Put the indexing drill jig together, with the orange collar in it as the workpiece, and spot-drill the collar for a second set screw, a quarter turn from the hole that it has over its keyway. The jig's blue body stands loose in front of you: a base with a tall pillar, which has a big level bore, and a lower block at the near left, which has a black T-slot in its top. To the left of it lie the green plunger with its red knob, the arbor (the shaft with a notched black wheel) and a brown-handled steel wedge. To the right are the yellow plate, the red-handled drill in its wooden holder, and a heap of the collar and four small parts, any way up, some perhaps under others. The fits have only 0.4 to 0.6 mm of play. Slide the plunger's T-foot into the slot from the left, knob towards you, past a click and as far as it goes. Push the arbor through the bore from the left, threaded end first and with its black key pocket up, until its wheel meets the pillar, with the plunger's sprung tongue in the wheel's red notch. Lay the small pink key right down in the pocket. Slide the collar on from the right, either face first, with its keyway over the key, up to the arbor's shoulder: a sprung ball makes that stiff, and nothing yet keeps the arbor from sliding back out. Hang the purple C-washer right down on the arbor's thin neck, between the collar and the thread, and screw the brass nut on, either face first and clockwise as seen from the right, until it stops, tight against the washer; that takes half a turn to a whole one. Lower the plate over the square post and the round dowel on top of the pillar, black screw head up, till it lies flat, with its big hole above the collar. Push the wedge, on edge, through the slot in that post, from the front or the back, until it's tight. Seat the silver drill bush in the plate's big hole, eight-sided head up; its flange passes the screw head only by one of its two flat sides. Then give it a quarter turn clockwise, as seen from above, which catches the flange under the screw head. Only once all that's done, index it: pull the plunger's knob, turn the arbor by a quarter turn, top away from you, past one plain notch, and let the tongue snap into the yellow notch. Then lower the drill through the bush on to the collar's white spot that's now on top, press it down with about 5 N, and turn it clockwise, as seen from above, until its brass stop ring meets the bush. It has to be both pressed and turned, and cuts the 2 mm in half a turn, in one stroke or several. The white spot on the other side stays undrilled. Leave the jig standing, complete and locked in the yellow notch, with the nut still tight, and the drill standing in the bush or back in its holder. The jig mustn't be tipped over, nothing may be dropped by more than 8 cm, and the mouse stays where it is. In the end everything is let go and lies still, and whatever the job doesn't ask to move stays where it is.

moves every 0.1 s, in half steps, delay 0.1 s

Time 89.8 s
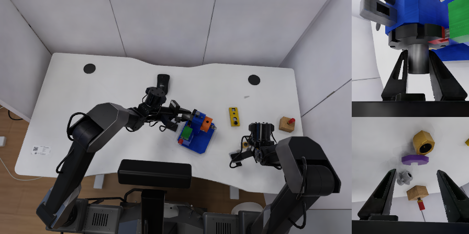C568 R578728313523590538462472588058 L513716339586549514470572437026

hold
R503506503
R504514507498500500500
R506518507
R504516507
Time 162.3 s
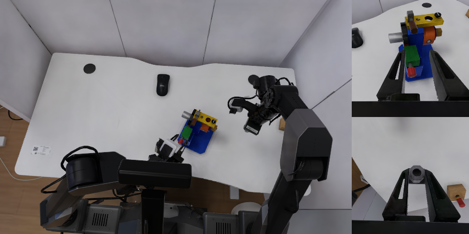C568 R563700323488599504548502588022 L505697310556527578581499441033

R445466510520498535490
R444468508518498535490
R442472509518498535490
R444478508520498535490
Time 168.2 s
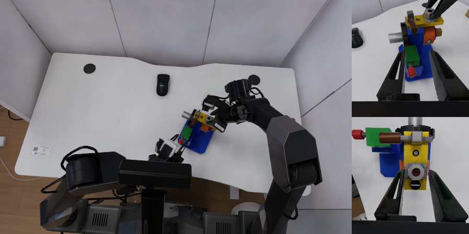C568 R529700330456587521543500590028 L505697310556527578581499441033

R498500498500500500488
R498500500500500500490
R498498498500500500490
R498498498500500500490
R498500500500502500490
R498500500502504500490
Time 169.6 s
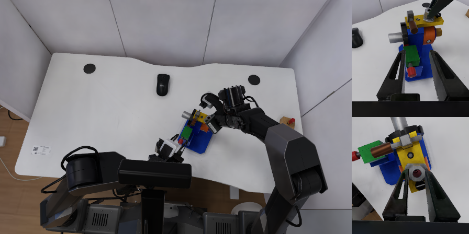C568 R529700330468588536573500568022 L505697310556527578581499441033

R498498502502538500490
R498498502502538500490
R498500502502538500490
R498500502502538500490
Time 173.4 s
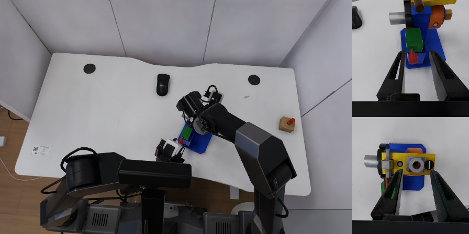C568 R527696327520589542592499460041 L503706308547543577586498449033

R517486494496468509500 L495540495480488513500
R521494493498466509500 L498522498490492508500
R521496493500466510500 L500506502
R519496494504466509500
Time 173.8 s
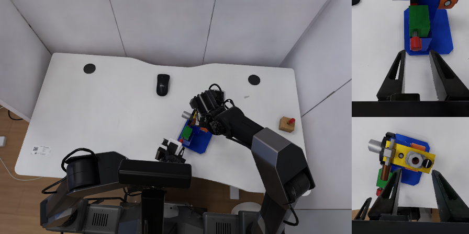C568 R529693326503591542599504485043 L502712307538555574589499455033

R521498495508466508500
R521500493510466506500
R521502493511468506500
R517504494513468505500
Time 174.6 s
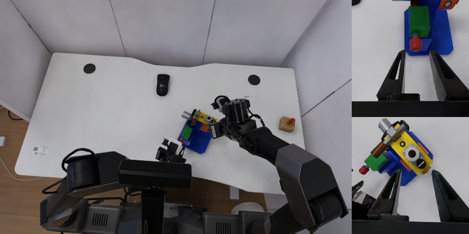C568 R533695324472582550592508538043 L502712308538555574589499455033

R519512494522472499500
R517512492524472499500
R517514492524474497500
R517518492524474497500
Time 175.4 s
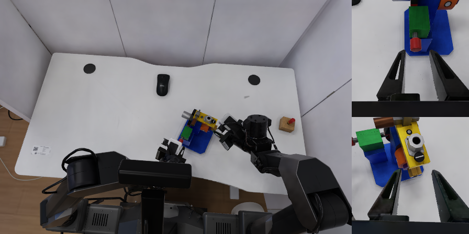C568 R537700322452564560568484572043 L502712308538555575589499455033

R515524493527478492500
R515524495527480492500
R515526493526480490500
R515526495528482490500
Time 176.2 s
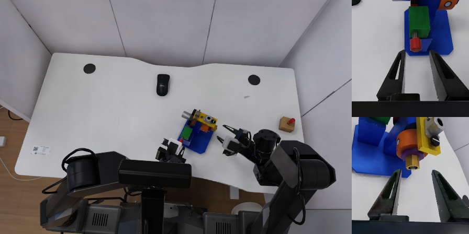C568 R541708321440545566540445573043 L502712308538555575589499455033

R502516502507494496500
R498510509506498499500
R494510511506498499500
R494510510505498497500
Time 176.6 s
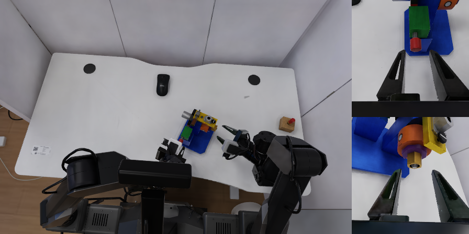C568 R541711322439542567536439571043 L502712308538555575589499455033

R493508508
R495504505
hold
hold
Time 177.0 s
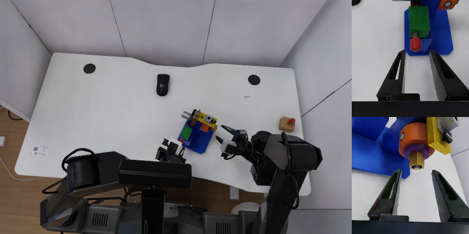C568 R540713322439542567534438571043 L502712308538555575589499455033

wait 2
R490504510 L506504507
R483510516498498500500 L507506513
R486510511 L506506511
R490508510 L505508513
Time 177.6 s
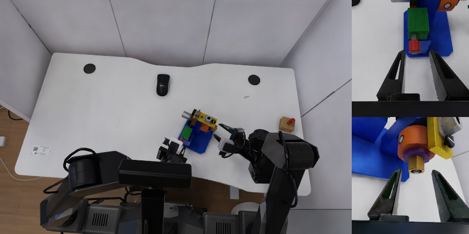C568 R539713324438542566534438571043 L503713308538554575590499456033

R488508511 L507510513
R488508511 L505510513
R490506510 L505510511
R495504507498500500474 L505508513
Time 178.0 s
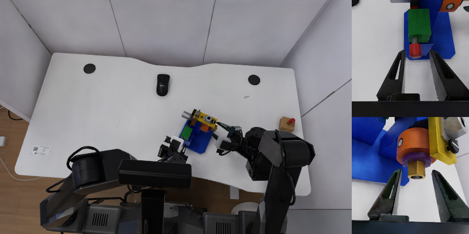C568 R537715326438542566534438571043 L504714311538555575590499456033

R497502503498500500474 L507510513
R498500500498500500486 L507508513
R500500500500500500494 L504506507500500498476
R500500500498500500494 L501502504500500498476
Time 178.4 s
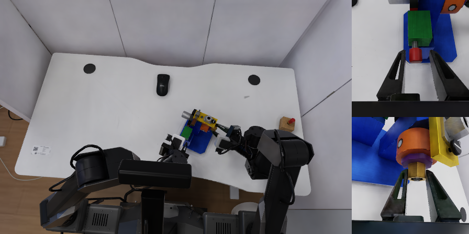C568 R536715327438543566534439571024 L505715313538555575590499456028

R500500500500500500494 L500502500500500500487
R500500500500500500504 L503500497500502498493
L504500499500502498493
L504502499500502500493
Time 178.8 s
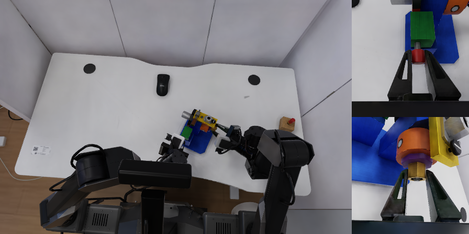C568 R536715327438543566534439572024 L504716313537554575590499457017

L504500499
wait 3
L501500494
L497498488
L497498486
L497496484
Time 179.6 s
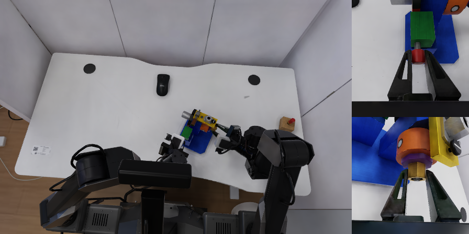C568 R536715327438543566534439572024 L504716313537554575590499456017

L496498480
L496498482
L497500484
L499500486
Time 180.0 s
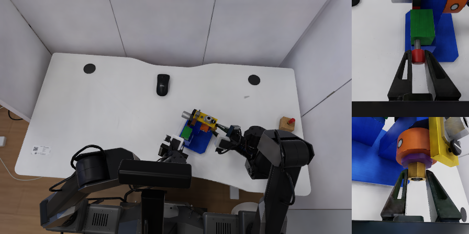C568 R536715327438543566534439572024 L504716312537554576590499457017

L499500488
L499498488
L499498488
L500498490
L501498494
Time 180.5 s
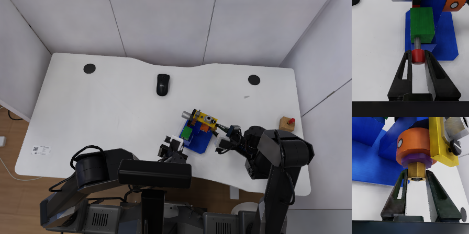C568 R536715327438543566534439572024 L503716311537554576590499457017

L503498495
L503498497
hold
hold
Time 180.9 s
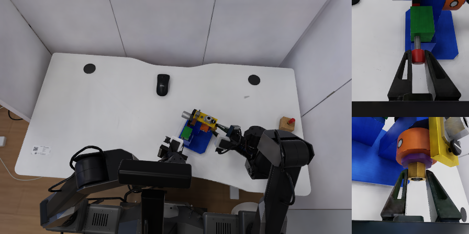C568 R536715327438543566534439572024 L503716311537554576590500457017

R502498500491500506500
R502496500482500510500
R502496500472500514500
R500496500469500517500
R500496500467500517500
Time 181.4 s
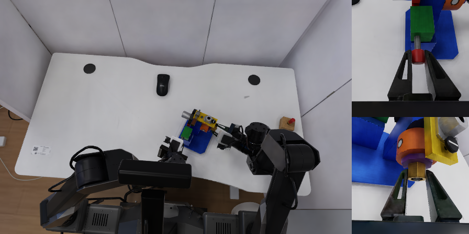C568 R536715327435547559538453579024 L503716311537554576590500457017

R502496500467500517500
R502496500465500518500
R500496502467498517500
R502496502467498516500
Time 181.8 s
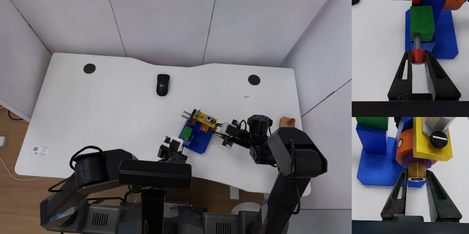C568 R536715327429552547542478588024 L503716311537554576590500457017

R502498500465500516500
R502498500465502518500
R500498502465500518500
R500498502465500518500
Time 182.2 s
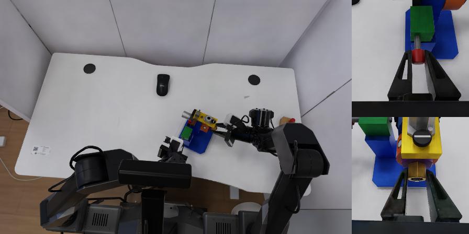C568 R536715326423554534543505590024 L503716311537554576590500457017

R502498502465500518500
R502498502465500518500 L502502502
R502496502465500520500 L503504505
R502498502467500519500 L504504507
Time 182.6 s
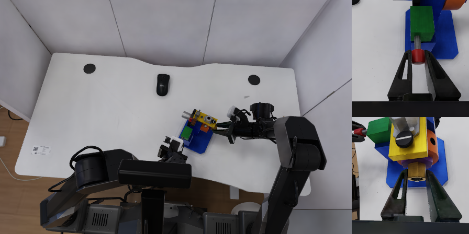C568 R536715326417552521541531586024 L503716311537554576590500457017

R502498502467500517500 L504504509
R502498500465502518500 L504504509500500500516
R502496502465502518500 L504504507500500500516
R502496502465502518500 L500504508500498502510
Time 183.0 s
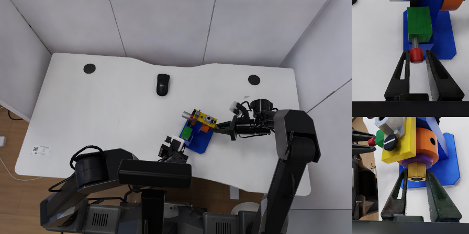C568 R536715326411545510536555575024 L505716311539555574589498455026

R502498502465500518500 L493504514
R502498502471500517500 L491502514
R502498502472502514500 L490502512
R502498502480502511500 L490502512
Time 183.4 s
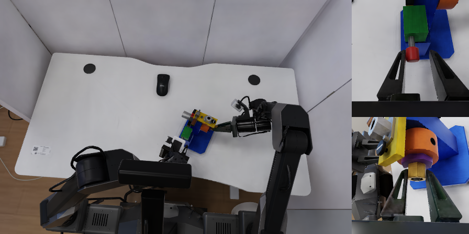C568 R536715326407536500529574561024 L505716310539555574589499454033

R502498502482502510500 L492500512
R502498502485502507500 L494498510
R502498502487502507500 L495498505
R502496502491502506500 L497498503
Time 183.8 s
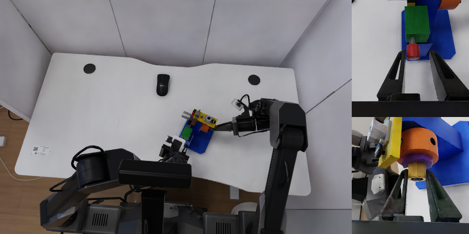C568 R536715326405532497525580554024 L505716311538555574589499455033

R502496500493502504500 L497498503
hold
hold
hold
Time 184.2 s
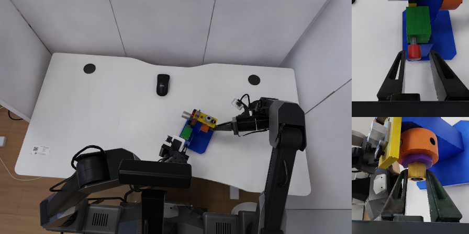C568 R536715326405531496524582552024 L505716311538555574589499455033

hold
hold
hold
hold
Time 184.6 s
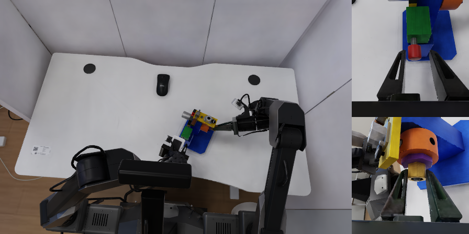C568 R536715326405530496524582551024 L505716311538555574589499455033

hold
hold
R498500502502500500518
R497498503504500501518
R497502503510498498511
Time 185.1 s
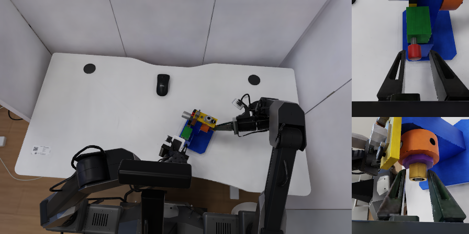C568 R536714326404529497524584549035 L505716311538555574589499455033

R497504503507496496500
R498506500507496496500
R497506503508496498500
R497506503508496498500
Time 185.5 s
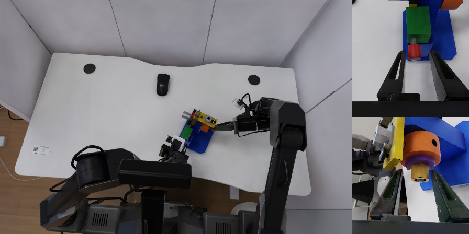C568 R536714326404529497523584549041 L505716311538555574589499455033

R497508503505496497500
R498506500
R498504500
hold
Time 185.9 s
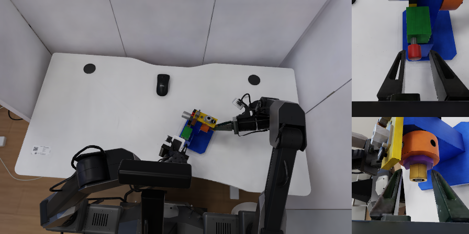C568 R536714326404529497524583551041 L505716311538555574589499455033

hold
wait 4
R520496500500502498500 L495486487502500498500
R541492499497502497500 L489472476503500495500
R560490503494512491500 L492454475510508492500
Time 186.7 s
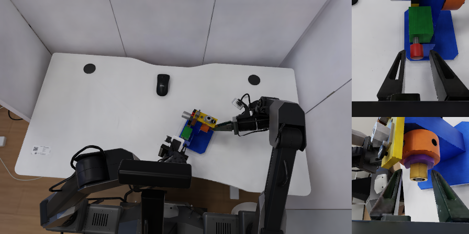C568 R537714326405531496524582553041 L503715311537555575590500456033

R570492509495520485500 L502440481518514488500
R570490509495524479500 L503434495523516485500
R567490508494528475500 L503434503525518482500
R567492506496530474500 L501444506523516483500
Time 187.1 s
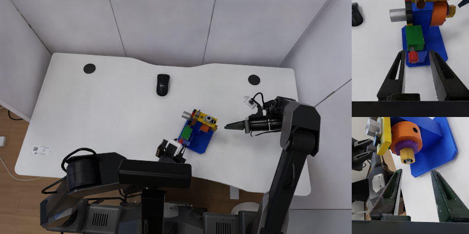C568 R549713327409542505540580544041 L504704309548541578585500448033

R566492504496528474500 L499454506519512486500
R568494503494528475500 L498478502511506494500
R567494506494528475500
R567494506494530473500
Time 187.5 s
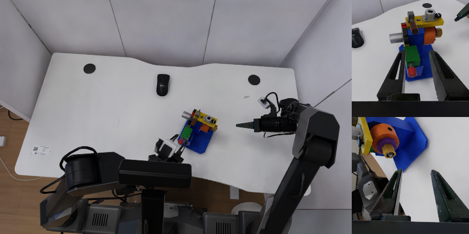C568 R562713329422559520562572531041 L504696310556527578581499442033

R566494504494528473500
R566494504494528475500
R566494504494528475500
R566494504494528475492
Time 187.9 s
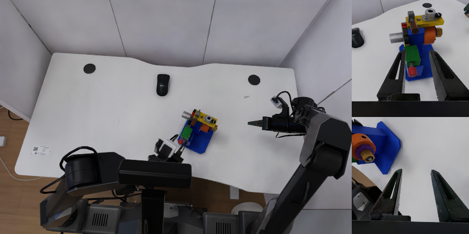C568 R575713330440574530579559513041 L504696309556527578581499442033

R566494504494528475492
R566494504494528475495
R567492506494528475500
R567492506494528473500
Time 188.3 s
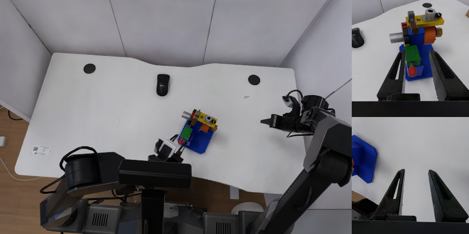C568 R588713331461585535590543494033 L504696309556527578581499442033

R567492508494528473500
R567492506496528474500
R567494506496528474500
R566496504494528475500
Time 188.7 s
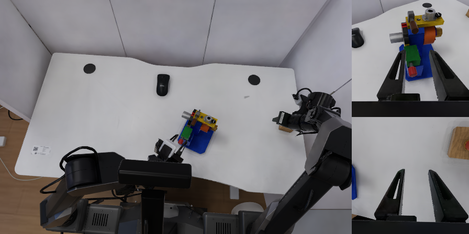C568 R601713332486592536594524475033 L504696309556527578581499442033

R562496505493526477500
R542496503497518484500
R535500502497514488500
R537502500495516487500
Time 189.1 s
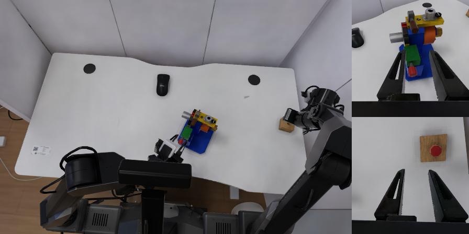C568 R611711333505594533591509460033 L504696309556528578581499442033

R535502502495516487500
R523500501498510492500
R513506503499506496500
R511510504499506496500
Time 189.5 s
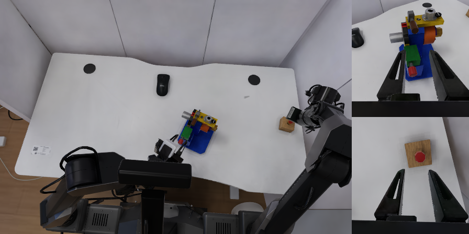C568 R617712334515594531588501453033 L504696309556528578581500442033

R511514504
R507510503
R504510501
R502512502
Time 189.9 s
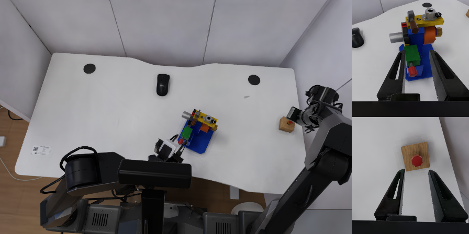C568 R618714335517594530587500451033 L504696309556528578581500442033

R502514502498502500500
R502512498
R499508496
R500500498
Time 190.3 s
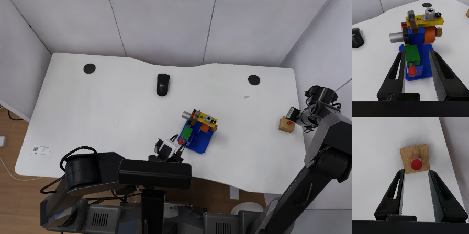C568 R619716335517594529587500451033 L504696309556528578581500442033

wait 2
R502504498500490500500
R504508499500480500500
R507512503500474500500
R511518502500474500500
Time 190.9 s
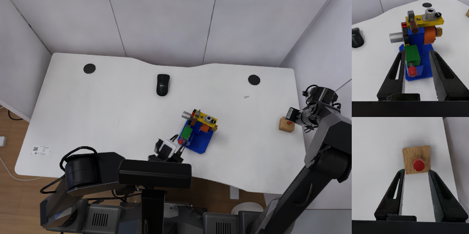C568 R618716336514594531592499461033 L504696309556528578581500442033

R509522504500484502500
R509520502
R507518503500498500500
R505512503
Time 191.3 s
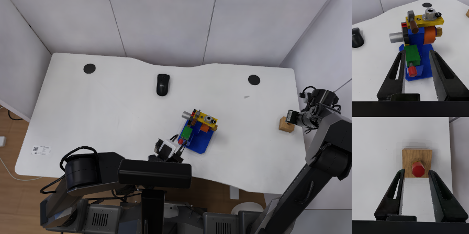C568 R619720337511594532595499470033 L504696309556528578581500442033

R505512503
R503514503
R501516504
R500510502498500502475
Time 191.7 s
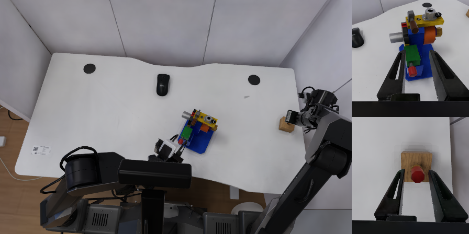C568 R620722338511594532596499471033 L504696309556528578581500442033

R502506500498500502475
R502502500500500500487
R502500500500500500492
R502500498500500500492
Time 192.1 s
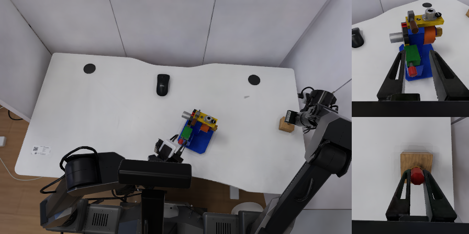C568 R620723338511594532596499471017 L504696309556528578581500442033

R502500498500500500492
R500488498
R500476498
R502462498
R502450500
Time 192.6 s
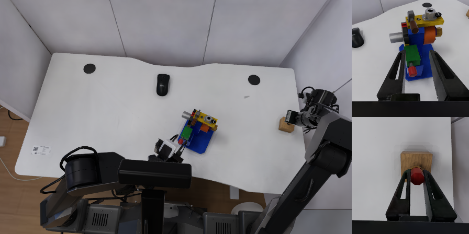C568 R619722337510595531596499471017 L504696309556528578581500442033

R494444501502498500490
R488442503502494500490
R463448500502482500490
R442456498502472500490
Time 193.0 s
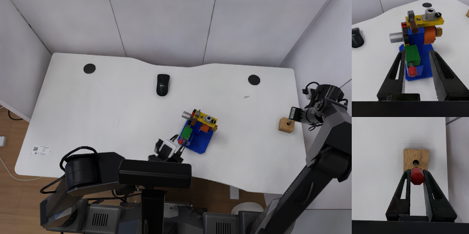C568 R618712337509595531596499474017 L504696309556528578581500442033

R452474498502480502490
R450480497500480502490
R439478493500472500490
R441480494500474500490
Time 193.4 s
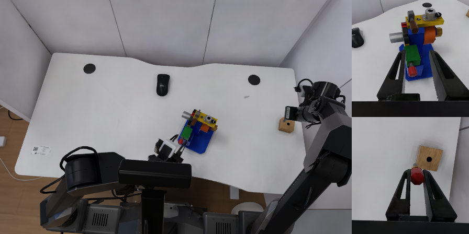C568 R608707337504594533599499490017 L504696309556528578581500442033

R440476497500474502490
R433476494500470502490
R441478494502474500490
R440476497502474500490
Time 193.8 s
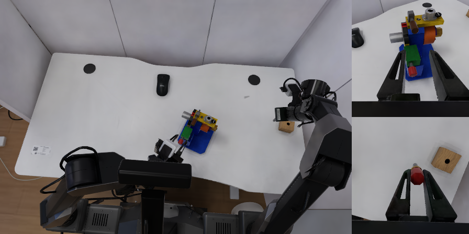C568 R597703336497594533600499509017 L504696309556528578581500442033

R434474496500470500490
R442478498500474502490
R442474498502474502490
R436474498502470500490
